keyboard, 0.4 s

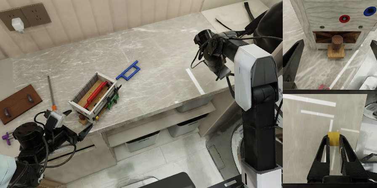R 324 618 483, 47 85 26, 49 0 -87, 16. L -228 626 271, 48 38 79, 86 1 -52, 101. Camera 675, 0 85 52, 100 0 0

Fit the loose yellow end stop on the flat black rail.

R> a23 r2 s2 k1 q15 j5 x16
